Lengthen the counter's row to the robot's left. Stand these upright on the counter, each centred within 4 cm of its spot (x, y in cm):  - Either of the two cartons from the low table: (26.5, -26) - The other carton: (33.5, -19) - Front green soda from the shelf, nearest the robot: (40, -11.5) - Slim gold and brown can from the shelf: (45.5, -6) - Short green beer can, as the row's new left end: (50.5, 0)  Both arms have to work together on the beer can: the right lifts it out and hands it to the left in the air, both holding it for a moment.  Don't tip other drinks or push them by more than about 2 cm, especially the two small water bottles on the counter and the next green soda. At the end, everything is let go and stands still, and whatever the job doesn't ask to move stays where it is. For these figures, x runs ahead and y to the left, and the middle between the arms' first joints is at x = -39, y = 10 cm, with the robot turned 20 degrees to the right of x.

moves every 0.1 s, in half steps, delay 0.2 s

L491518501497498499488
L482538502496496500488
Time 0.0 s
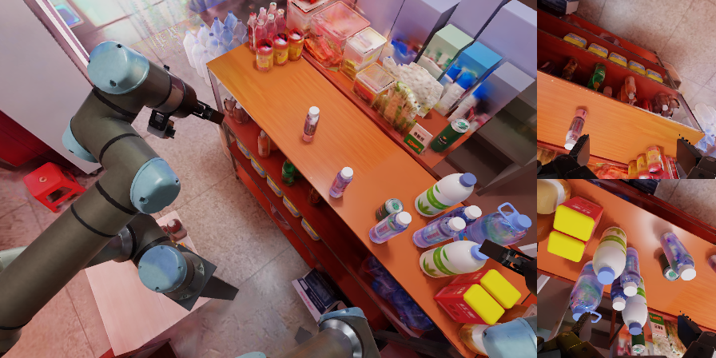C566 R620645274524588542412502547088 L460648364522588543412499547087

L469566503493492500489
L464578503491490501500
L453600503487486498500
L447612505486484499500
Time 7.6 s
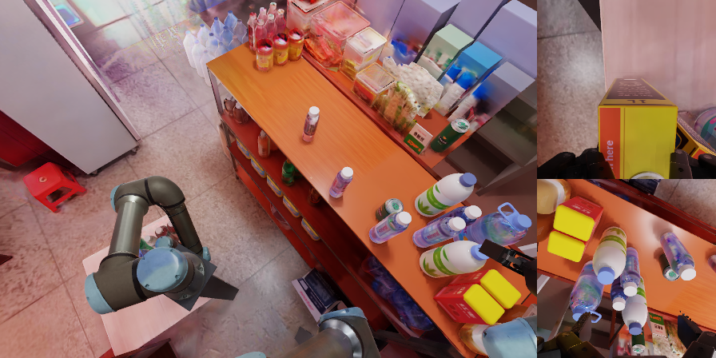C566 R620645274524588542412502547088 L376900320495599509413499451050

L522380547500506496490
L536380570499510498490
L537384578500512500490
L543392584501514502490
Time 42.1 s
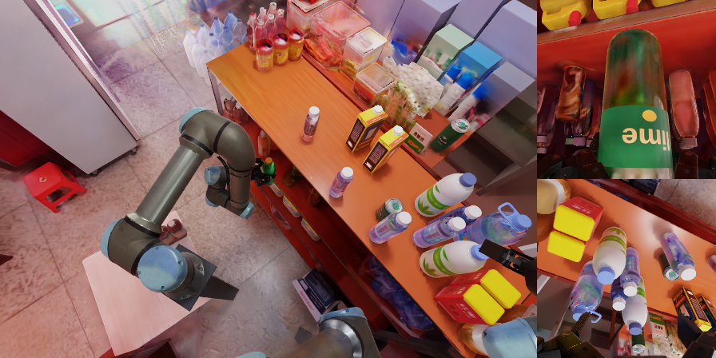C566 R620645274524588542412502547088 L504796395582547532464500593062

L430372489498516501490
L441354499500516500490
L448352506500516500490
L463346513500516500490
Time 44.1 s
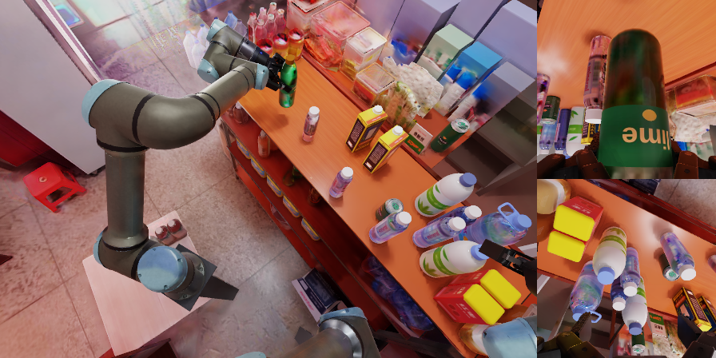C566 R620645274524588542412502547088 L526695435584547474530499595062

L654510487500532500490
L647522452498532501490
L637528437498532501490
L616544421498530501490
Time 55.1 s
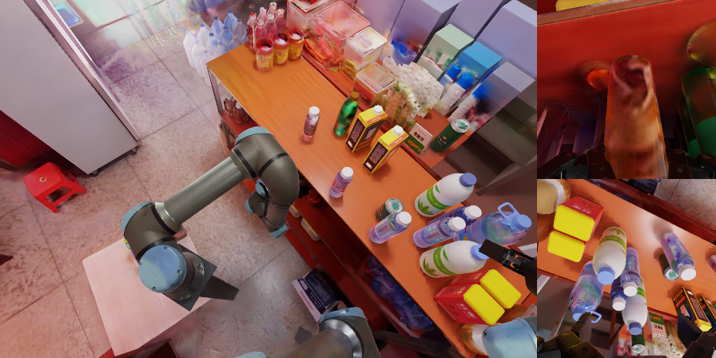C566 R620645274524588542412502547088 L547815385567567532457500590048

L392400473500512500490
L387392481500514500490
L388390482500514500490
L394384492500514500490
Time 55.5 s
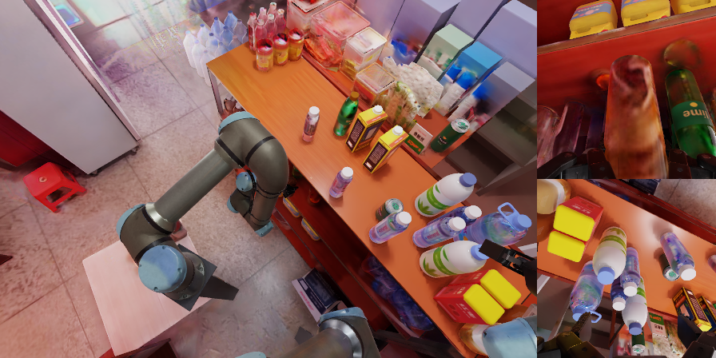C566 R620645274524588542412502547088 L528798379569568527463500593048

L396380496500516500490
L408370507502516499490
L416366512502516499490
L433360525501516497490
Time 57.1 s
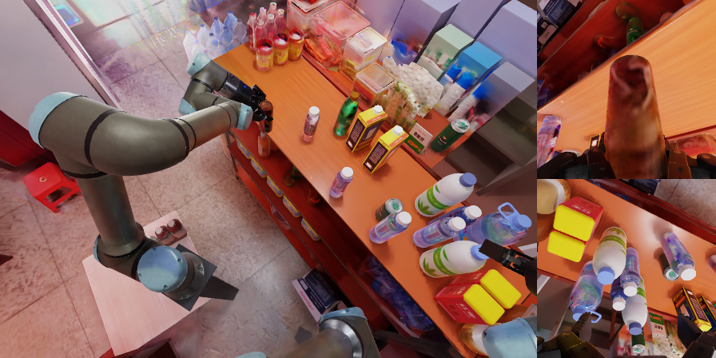C566 R620645274524588542412502547088 L505710414573568493509501600048

L617472595500522500490
L630486577500524500490
L638492563500524500490
L646506535499524498490
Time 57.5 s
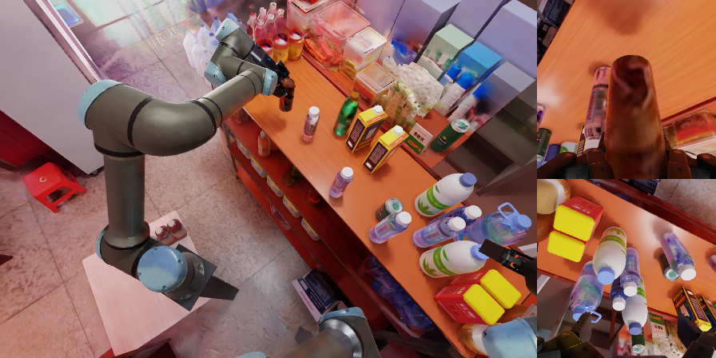C566 R620645274524588542412502547088 L526703432572568483523500597048

L647514517499524498490
L635534494499522498490
L623542485500520500490
L592558478500516500490
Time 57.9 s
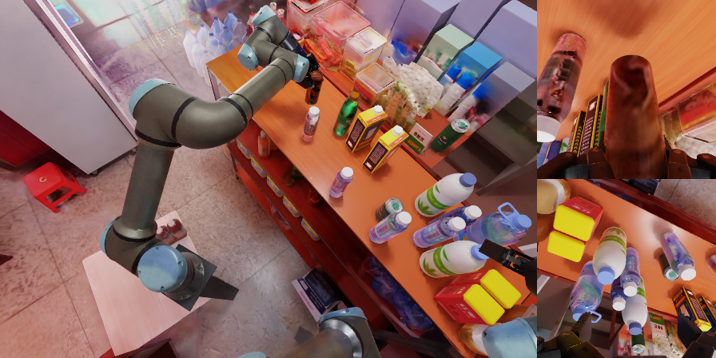C566 R620645274524588542412502547088 L552705439568567472538500592048

L573568481500514500490
L541574486498508501490
L529572489
L510560494
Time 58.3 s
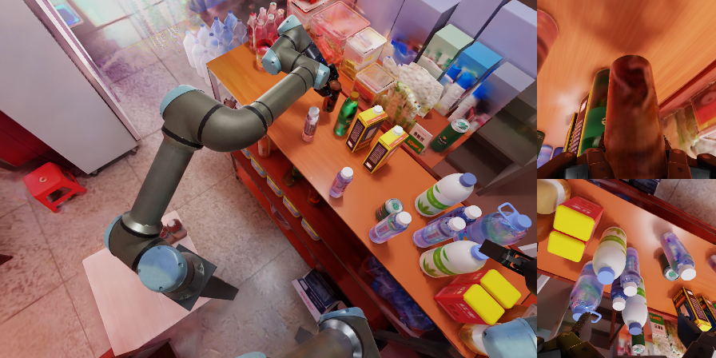C566 R620645274524588542412502547088 L569716436565567465547500588048

L504556495
L499540498
L500530500
L500516500
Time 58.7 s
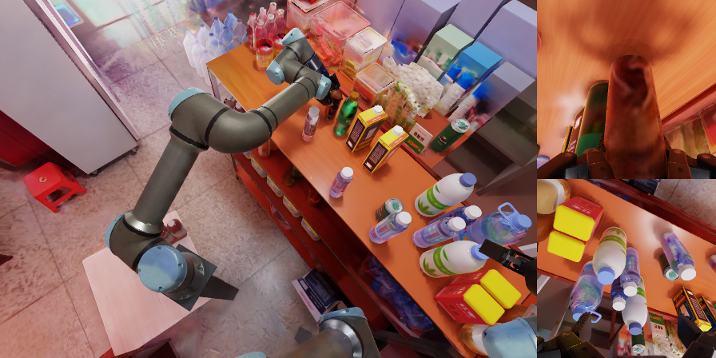C566 R620645274524588542412502547088 L571725435565567464548500588048

L499508498
hold
hold
hold
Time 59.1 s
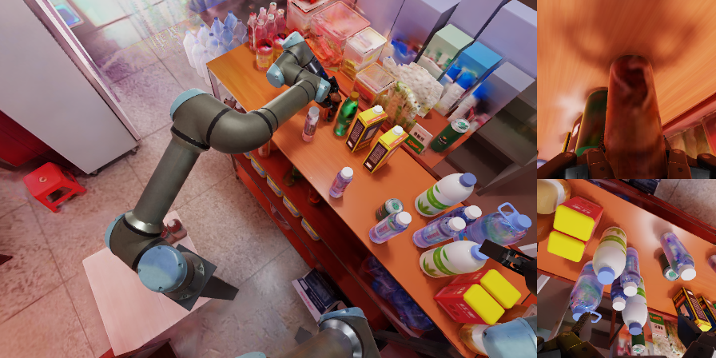C566 R620645274524588542412502547088 L571729435565567464548500588048

hold
L500498500500502500525
L500498500500502500525
L500498500500502500525
L500500500500500500520
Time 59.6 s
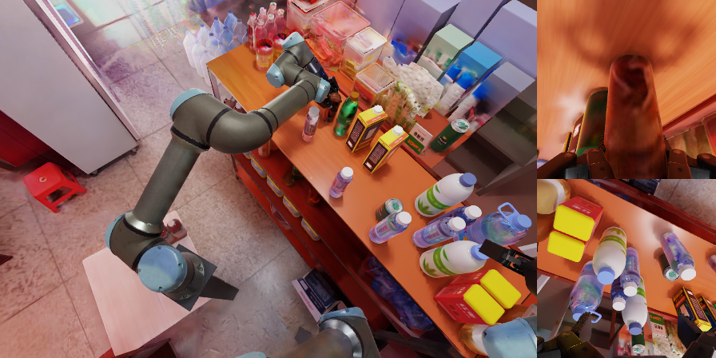C566 R620645274524588542412502547088 L571729435565567464548501588048

L500500500500500500508
hold
hold
hold
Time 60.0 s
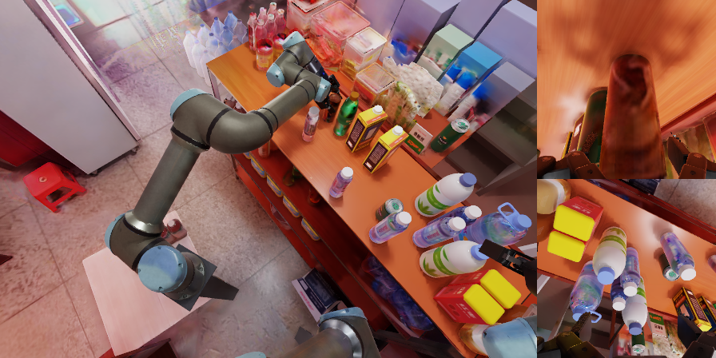C566 R620645274524588542412502547088 L571729435564567464549501587073

R501510516496500505500 L486486508
R499520533489500509500 L473472517
R500534557482500516500 L454450528
R499540567478500518500 L446438534
R499552585473502521500 L429420530501496497500
R496558596470502521500 L419408524501494494500
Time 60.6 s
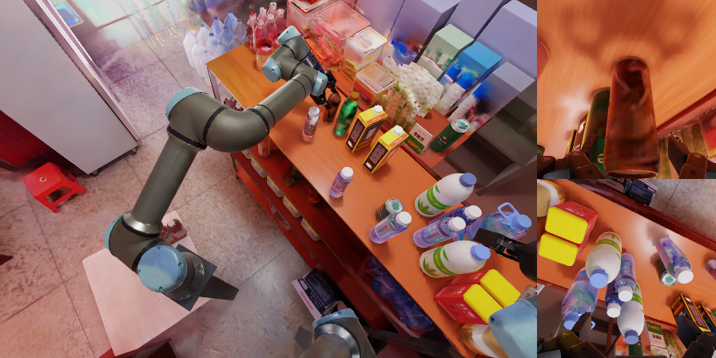C566 R620649281518592535412499547088 L566724438564567463549501587073

R495570609465502524500 L409396493499490491514
R492574616463502523500 L406396469498488489514
R489582620463504523500 L407402433495484489514
R489584620462506521500 L411410416494484487500
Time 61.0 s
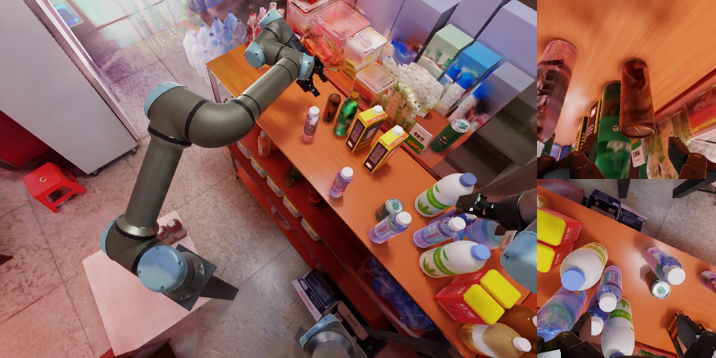C566 R620660299505599516413496549088 L551708439568565466545500589079

R488588611463506520500 L419424395493484485500
R487588609462506519500 L423430387495484484500
R485588594468504517500 L431442380496484486500
R486588584470504516500 L434446381496486486500
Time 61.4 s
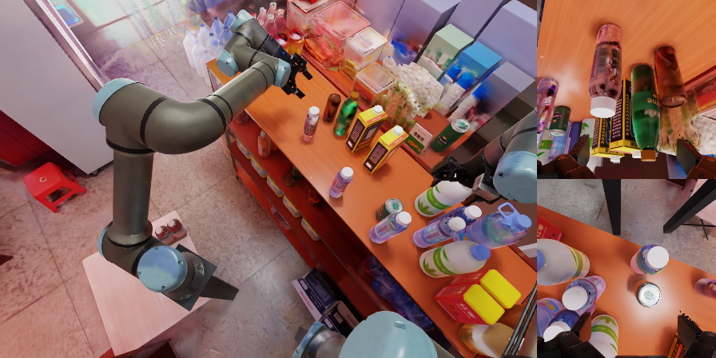C566 R618676320491599492415497553088 L535693423576558471536500593087

R486586558477502512500 L441456389497488488500
R485584544477504509500 L447462394497488488500
R485576521485502507500 L454468406496490490500
R487572510489502505500 L459472415496490490500
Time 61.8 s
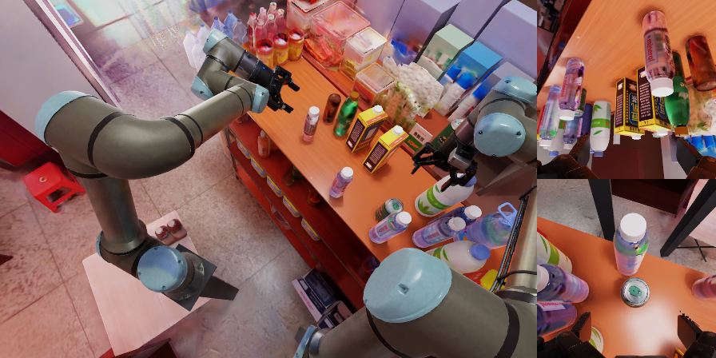C566 R615692334482595474417499555088 L523684401583550477527500596087

R488560496 L465476428497492492500
R488552488 L469480435497492492500
R494528490 L474482450499494494500
R498508497 L478484457499496494500
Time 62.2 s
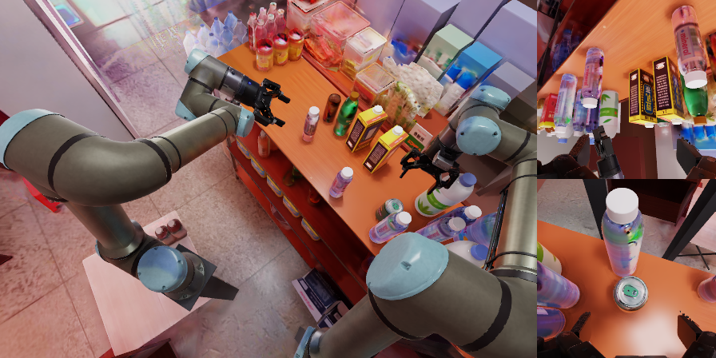C566 R613703336479593469417500556088 L517680387587546480522500598087

L488490477
L494496490
hold
hold
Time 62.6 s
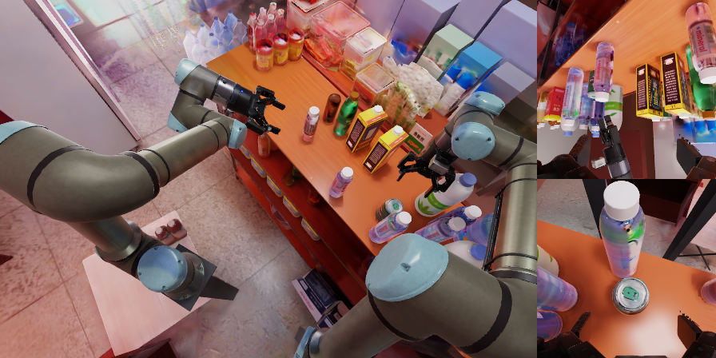C566 R612706335479593469417500556088 L513677379589542482520501598087

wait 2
R493522493
R486544485
R481570477
R480580475
R480580472
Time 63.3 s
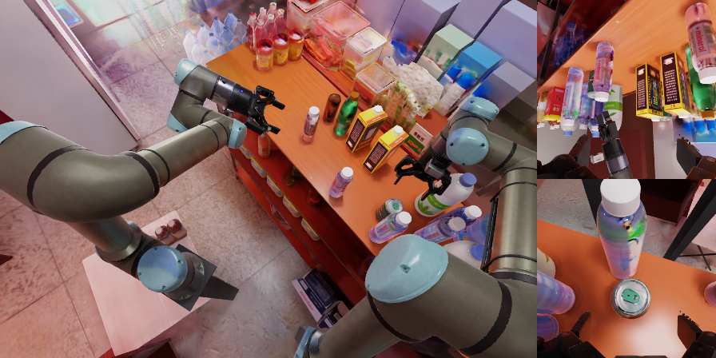C566 R611712333479593469417500556088 L513677379589542482519500598087

R481574474
R485560479
R487552482
R490540487
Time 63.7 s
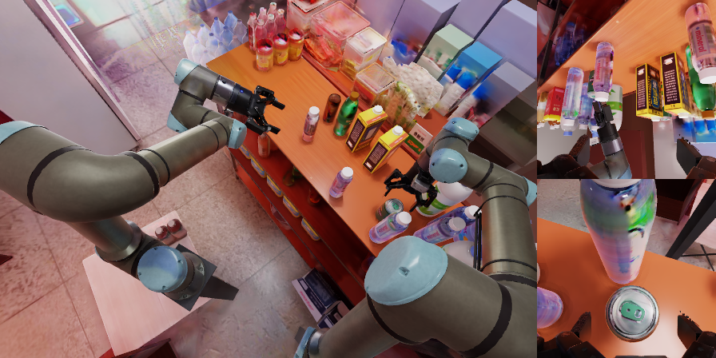C566 R608726329479593469417500556088 L513677379589542482519500598087

R491536489
R494522494
R497512495
R499502498500500500460
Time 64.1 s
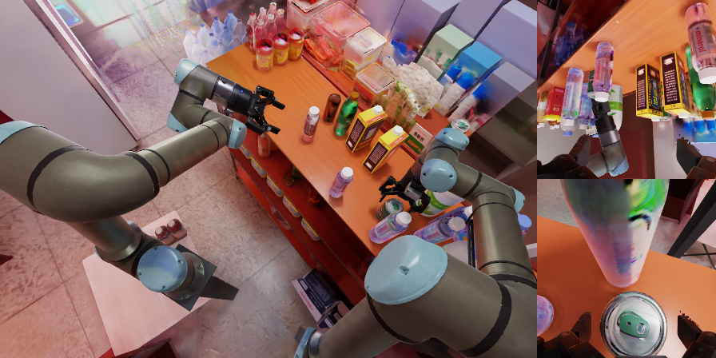C566 R606733326479593469417500556088 L513677379589542482519500598087

R500502500500500500460
R500500500500500500460
R501498502500500500460
R500498500500500500460
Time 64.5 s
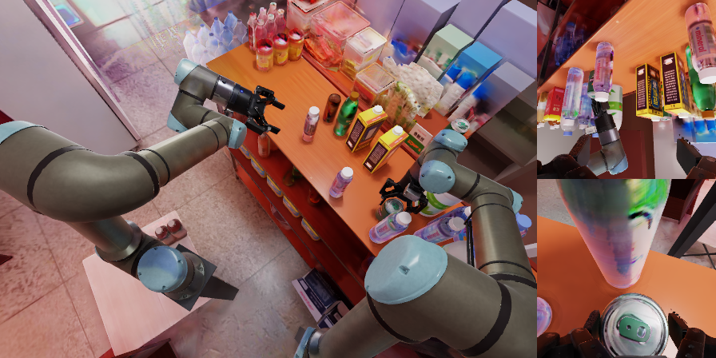C566 R606733326479593469417500556069 L513677379589542482519500598087

R501498502500500500460
R500500500501500502460
hold
hold
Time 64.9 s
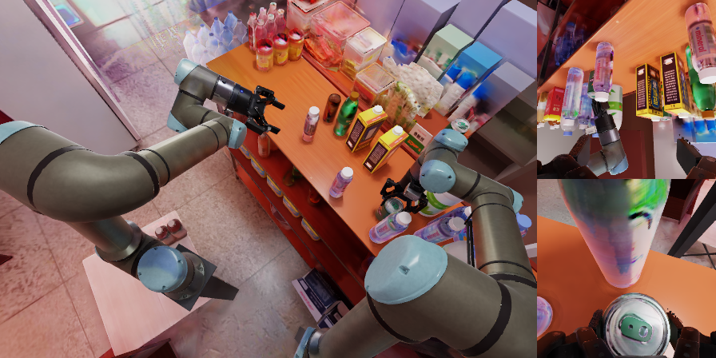C566 R606733326479593469417500556066 L513677379589542482519500598087

hold
hold
R501482502
R503466505
R507440515
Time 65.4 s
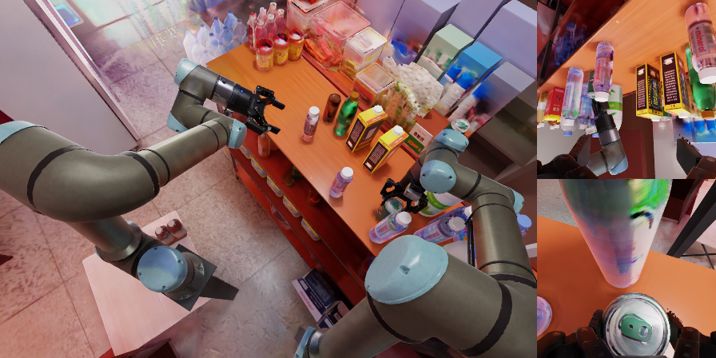C566 R606733326479593469417500556066 L513677379589542482519500598087

R511428521
R506404532501504497490
R499392536501508497490
R481378545502518499490
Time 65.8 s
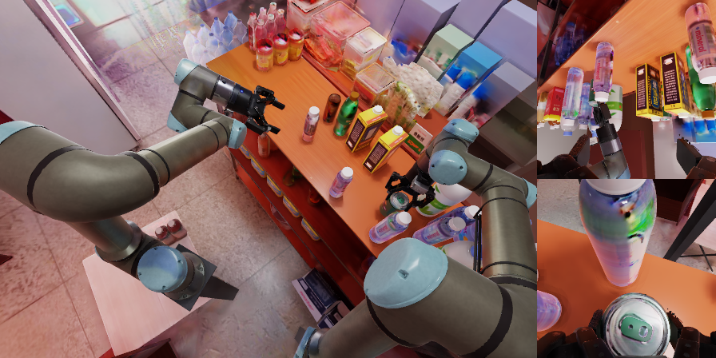C566 R607722329479593469417500556066 L513677379589542482519500598087

R468372550501526502490
R446372557500534500490
R437376558498538501490
R419392559498544501490
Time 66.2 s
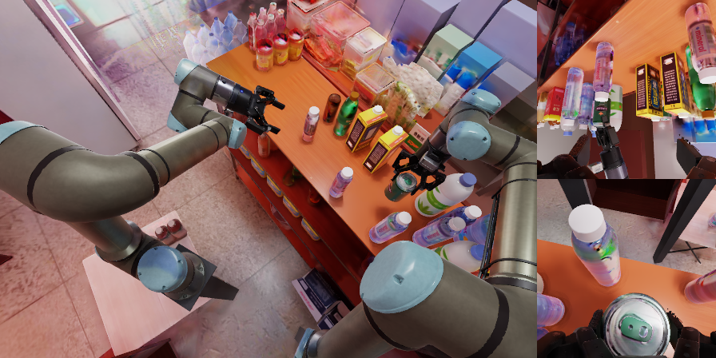C566 R603700337475593472425500566066 L513677379589542482519500598087

R411398562500548500490
R392418564500552500490
R383434565500552500490
R370464564498550501490
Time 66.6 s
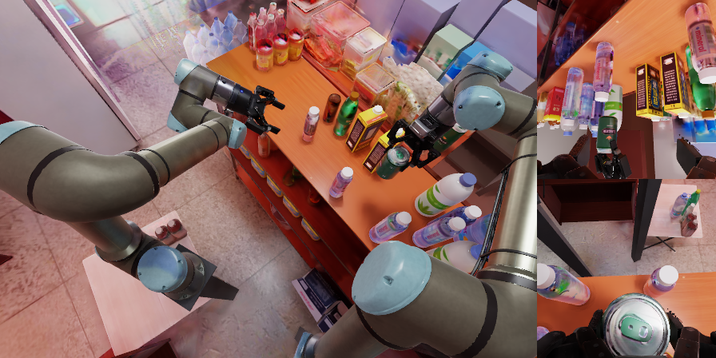C566 R589679348468593480447500585066 L513677379589542482519500598087

R368480565500548500490
R369498562500546500490
R373506557500542500490
R385512550500538500490
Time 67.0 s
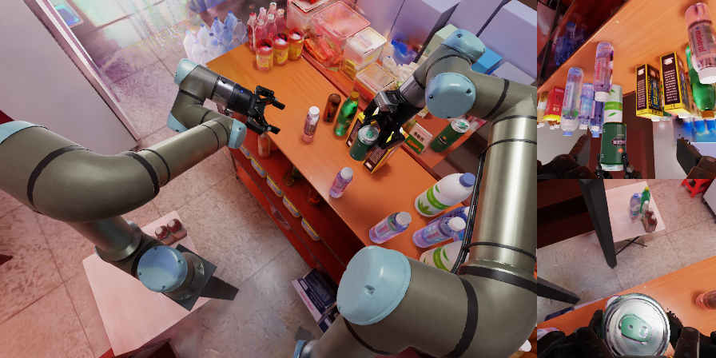C566 R565673360464593491476500597066 L513677379589542482519500598087

R394514545500534500490
R409516540500530500490
R414514536500526500490
R429516530500522500490
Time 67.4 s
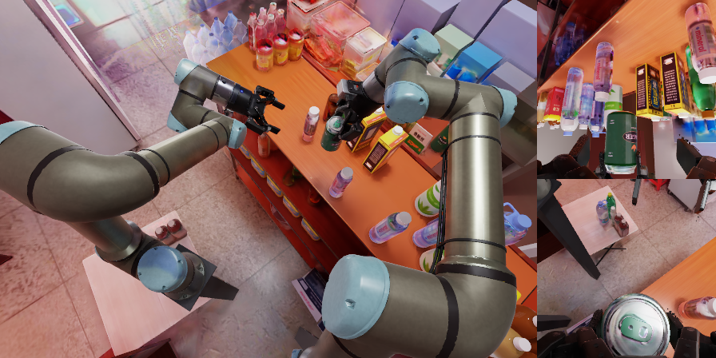C566 R545675370463593500500500600066 L513677379589542482519500598087

R436514526500520500490
R452512521500516500490
R459512518498514501490
R477508509498508501490
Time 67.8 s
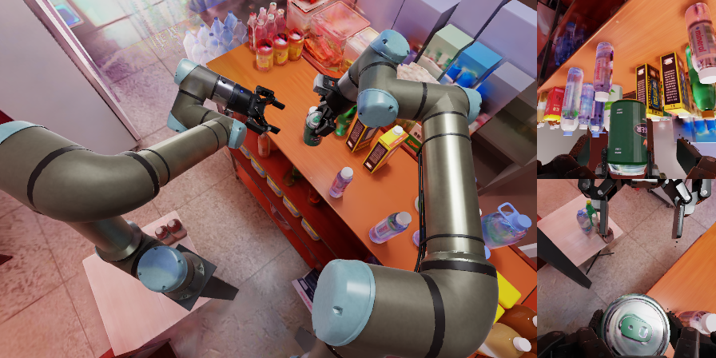C566 R532677375463593506515500599066 L513677379589542482519500598087

R489504505
hold
hold
hold
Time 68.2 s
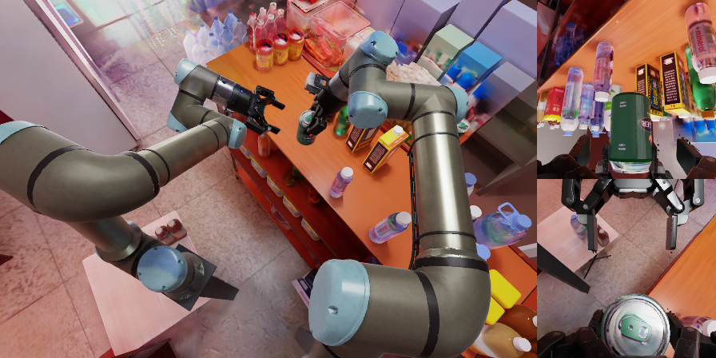C566 R528678377463593507519500598066 L513677379589542482519500598087

hold
L520508497
L538514493
L558526488
L563532484
L562532486
L558528488
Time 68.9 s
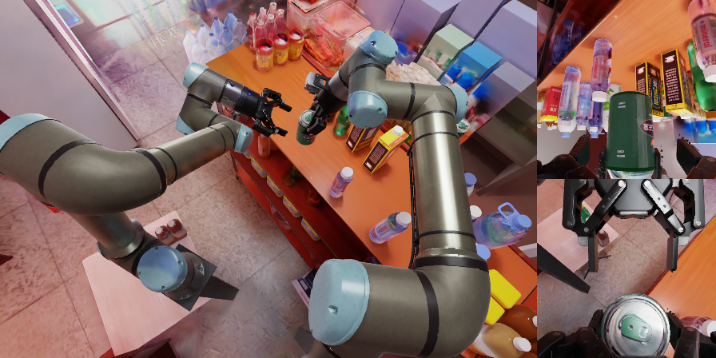C566 R528678377463593507519500598066 L520680378589542482519500598087

L548524489
L541522491
L531516493
L526512493
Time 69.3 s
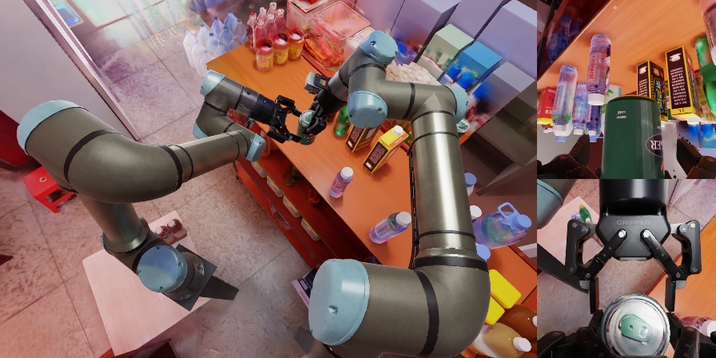C566 R528678377463593507519500598066 L530685376589542482519500598087

L514506496
L508502497
L502500499500500500460
L500500500500500500460
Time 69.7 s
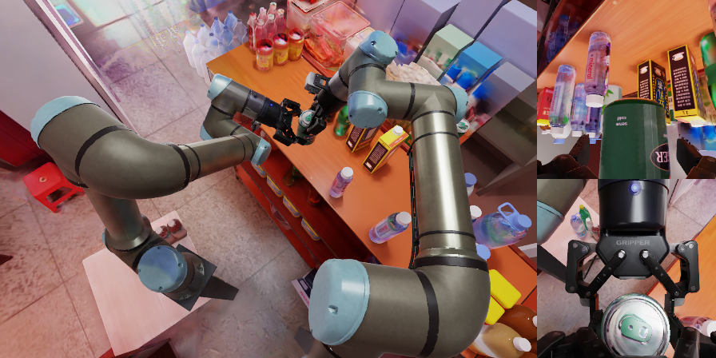C566 R528678377463593507519500598066 L533687375589542482519500598087

L500500500500500500460
L498500501500500500460
L500500500500500500460
L500500500500500500460
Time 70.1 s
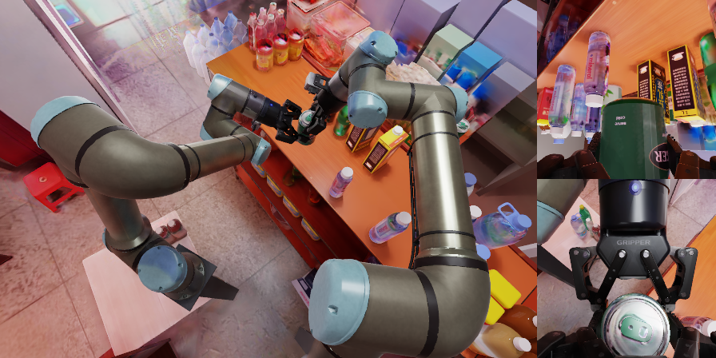C566 R528678377463593507519501598066 L533687375589542482519500598064

L500500500500500500460
hold
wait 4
R500500500502500499522
R500500500500500500522
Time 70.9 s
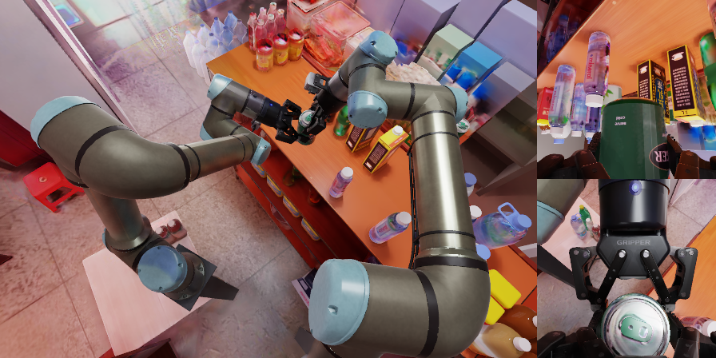C566 R528678377463593507519501598066 L533687375589542482519500598064

R502500499500500500522
R501498497500500500517
R501502497500500500505
hold
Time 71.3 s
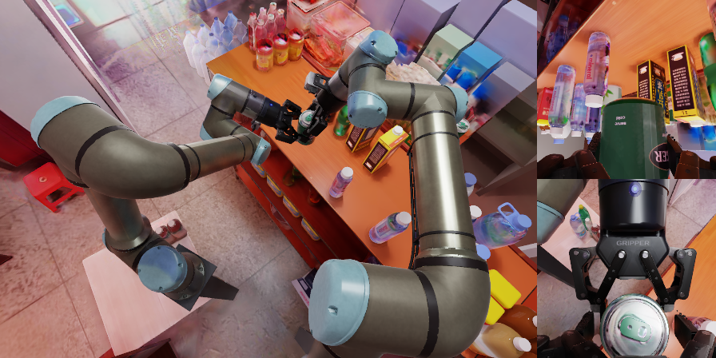C566 R528678377463593507519500598085 L533687375589542482519500598064

hold
hold
R507482496
R514464496
R523442495 L500500500
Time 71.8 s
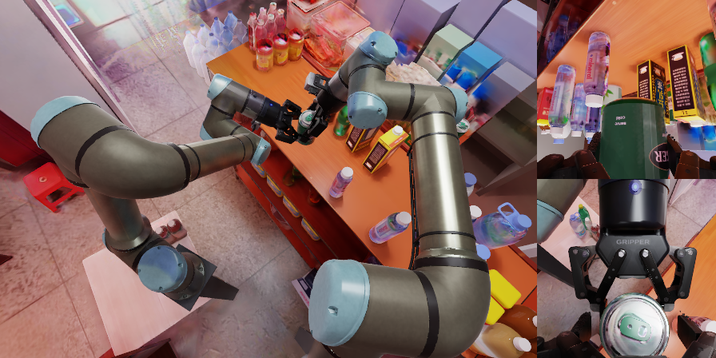C566 R528678377463593507519500598088 L533687375589542482519500598064

R526434493 L500502500
R533430473 L503498517
R538432455 L505492535
R536454436 L507488561500498500490
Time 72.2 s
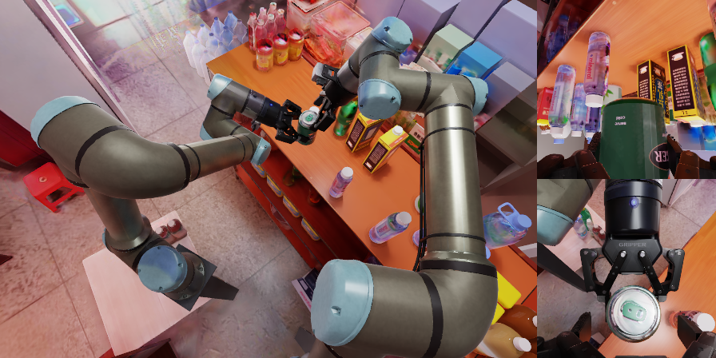C566 R532668375463593507519500598088 L533687376589542482519500598064

R530476430 L508486575500496500490
R523490431 L512486599
R522488440 L514484611500494500490
R519490451 L515488632
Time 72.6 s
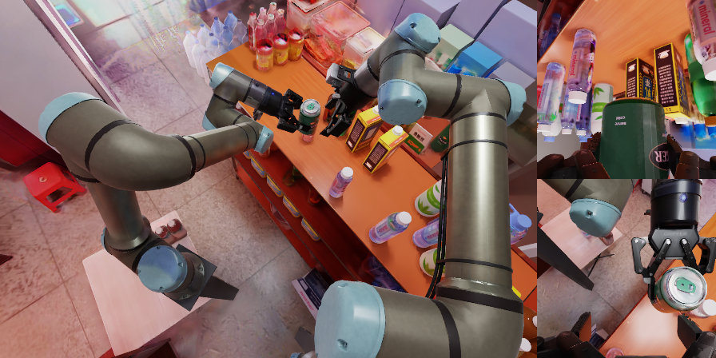C566 R538660364463593507519500598088 L535684386589542483518501598064

R516494457 L518490639500494500490
R509496476 L520504647
R503500489 L524516645500496500490
L527542639
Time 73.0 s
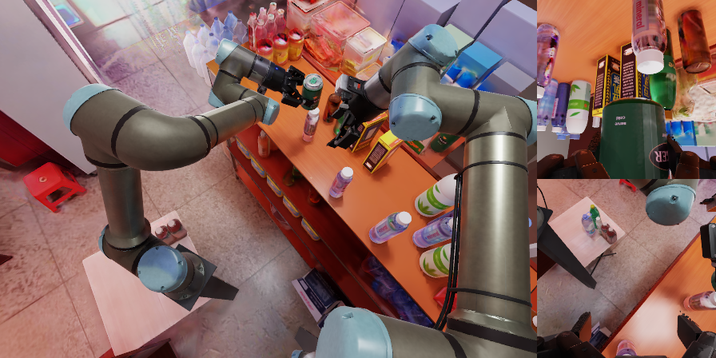C566 R541659356463593507519500598088 L538682410590542486515500599064

L528560633
L534588616
L535602603
L541618578
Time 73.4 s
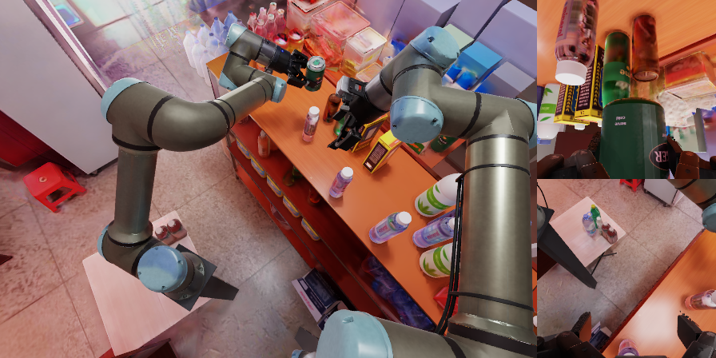C566 R542659355463593507519500598088 L544690435590542487514500599064

L541622562
L540620539
L541614524500502500490
L533602512
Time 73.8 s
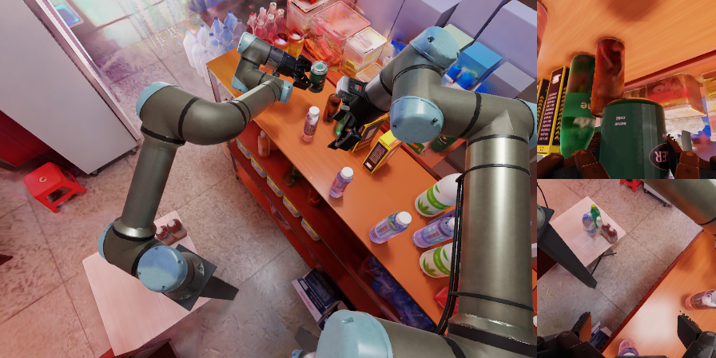C566 R542659355463593507519500598088 L551710450590542487514500599064

L528596507501504502490
L517582501
L513576499
L506560499
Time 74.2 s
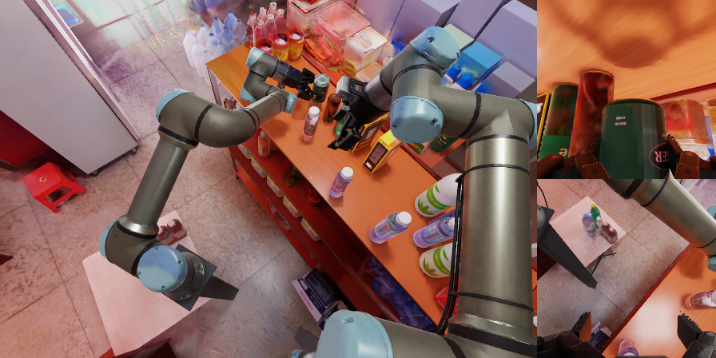C566 R542659355463593507519500598088 L556729452589542486515500599064

L504552500
L501536502
L501528502
L500514500
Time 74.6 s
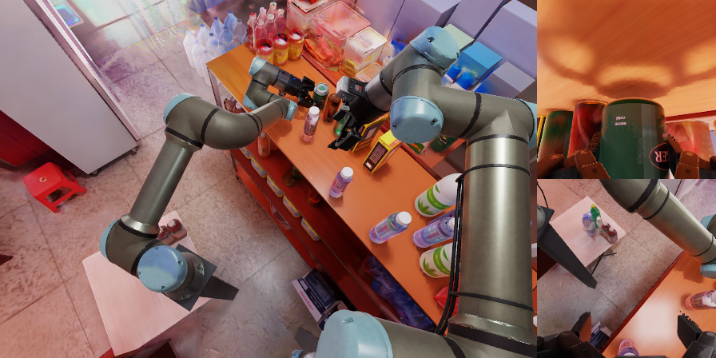C566 R542659355463593507519500598088 L558739452589543486516500599064

L500508500
hold
hold
hold
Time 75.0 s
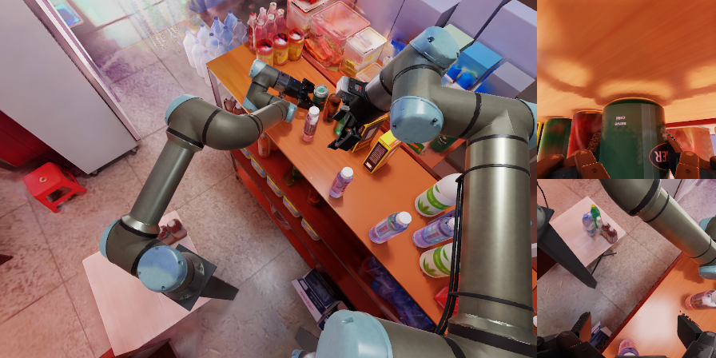C566 R542659355463593507519500598088 L558742452589543486516500599064

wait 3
L500502500500500500520
L500502500500500500520
L500502500500500500520
L500500500500500500515
L485492502
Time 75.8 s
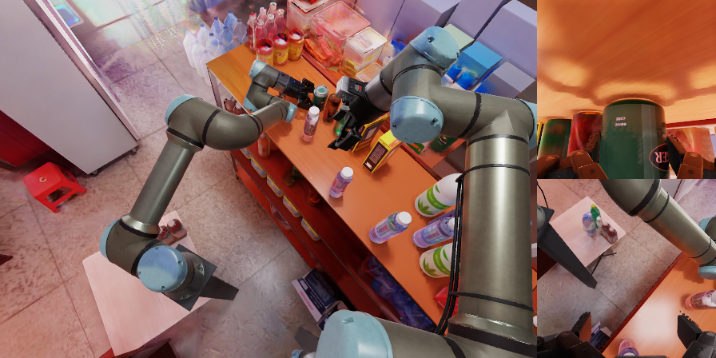C566 R542659355463593507519500598088 L558742452589543486516500599075

L470486504
L447474509
L436466511
L432460511
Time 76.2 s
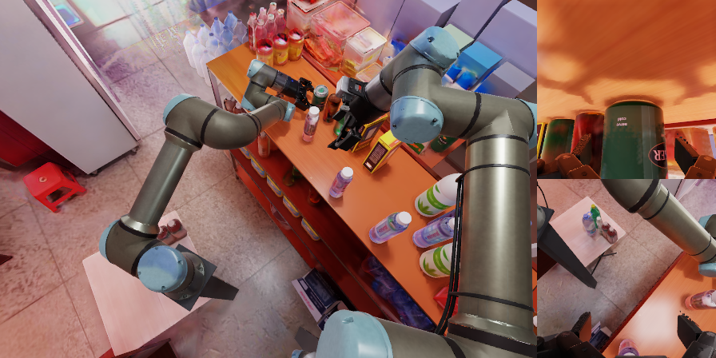C566 R542659355463593507519500598088 L554741452589543486516500599084

L435456509
L444454509
L451456509
L462462507
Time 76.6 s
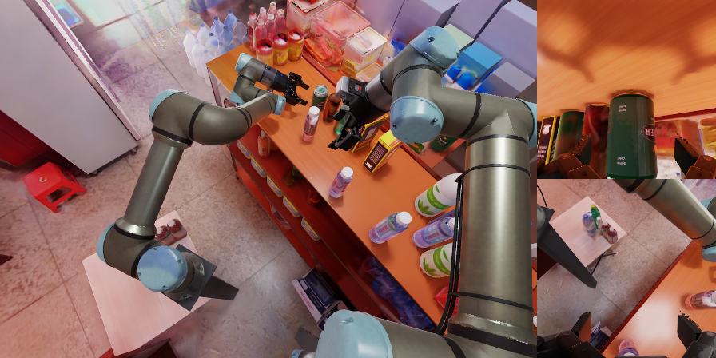C566 R542659355463593507519500598088 L543735454589543486516500599084

L466466507
L480478503
L489488502
L498496501
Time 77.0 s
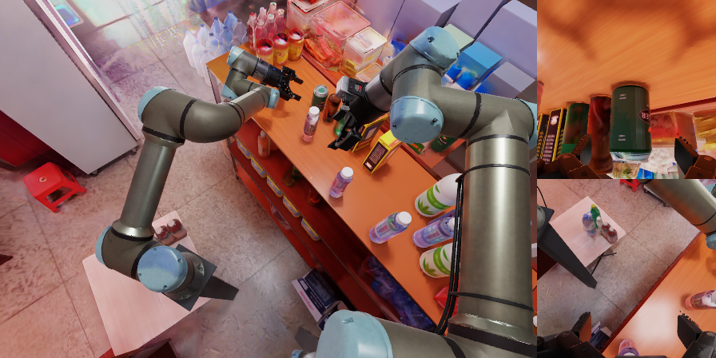C566 R542659355463593507519500598088 L536729455589543486516500599084

L498496501
L498496501
L498496501
L498496501
L498496501
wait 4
